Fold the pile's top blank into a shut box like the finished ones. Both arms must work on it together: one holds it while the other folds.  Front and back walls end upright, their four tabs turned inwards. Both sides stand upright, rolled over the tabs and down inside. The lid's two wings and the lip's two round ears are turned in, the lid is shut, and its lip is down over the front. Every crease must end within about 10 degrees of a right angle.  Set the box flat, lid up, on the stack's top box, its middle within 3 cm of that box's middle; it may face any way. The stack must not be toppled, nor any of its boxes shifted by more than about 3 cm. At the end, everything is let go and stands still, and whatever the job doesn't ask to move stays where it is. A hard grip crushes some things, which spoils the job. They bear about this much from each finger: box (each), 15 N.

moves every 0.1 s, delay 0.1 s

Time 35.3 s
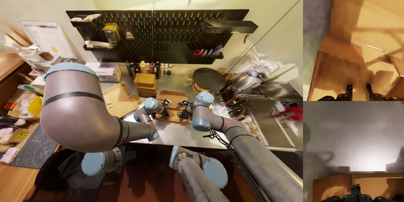C560 R560673299487599496402488515000 L537685315550586511480499598022

L498503499
L498503499
L498503499
L498503499
L498503499
R519492507500500500540 L498503499
R538484514500500500540 L498503499
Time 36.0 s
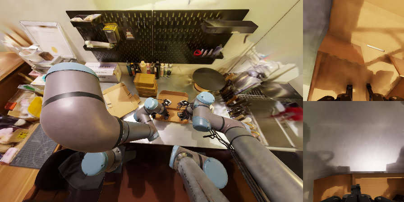C560 R560673299487599497402488515000 L537685315550586511480499598022

R549484518506501513540 L498503499
R554488520511502525540 L498503499
R547502519514502532531 L498503499
R539514518516503534516 L498503499
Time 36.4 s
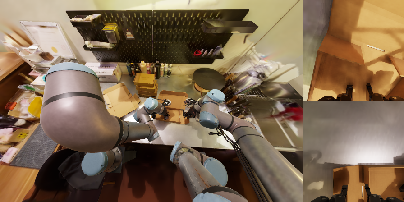C560 R573670304472596502405472515040 L537685315550586511480499598022

R523532514513502526500 L498503499
R508546509509502518500 L498503499
R487542508506501510500 L498503499
R469534507503501505500 L498503499
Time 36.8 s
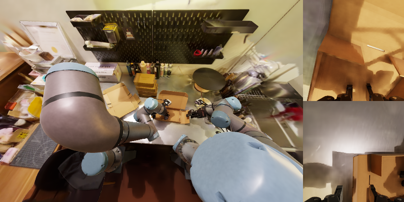C560 R577678307456589511412455513044 L537685315550586511480499598022

R464522506 L498503499
R464513505 L498503499
R474507503 L498503499
R483503502 L498503499
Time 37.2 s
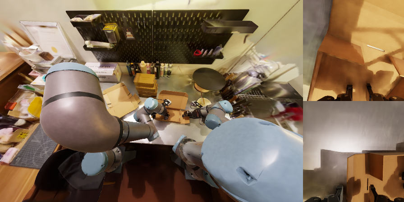C560 R568683308454588512413453513044 L537685315550586511480499598022

R484494502 L498503499
R483486502 L498503499
R478480503 L498503499
R473477504 L498503499
